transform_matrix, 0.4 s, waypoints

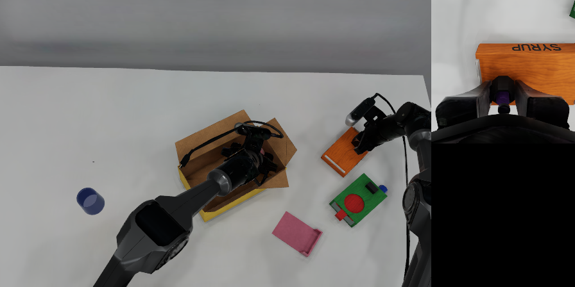R 516 -360 46, 21 20 -96, -70 71 0, 26. L 454 -56 66, 49 -18 -85, 31 95 -1, 59. Camera 37 43 1065, 41 0 -91, 2 -100 1
right matrix: -0.682 -0.702 0.205 0.516 -0.672 0.713 0.201 -0.360 -0.288 -0.001 -0.958 0.046; gripper: 0.026
left matrix: -0.810 0.313 0.495 0.454 0.260 0.950 -0.176 -0.056 -0.525 -0.014 -0.851 0.066; gripper: 0.059

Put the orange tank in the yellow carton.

right matrix: -0.681 -0.703 0.205 0.517 -0.673 0.711 0.203 -0.360 -0.288 0.000 -0.958 0.046; gripper: 0.000
left matrix: -0.802 0.317 0.507 0.462 0.263 0.949 -0.176 -0.057 -0.537 -0.008 -0.844 0.051; gripper: 0.048
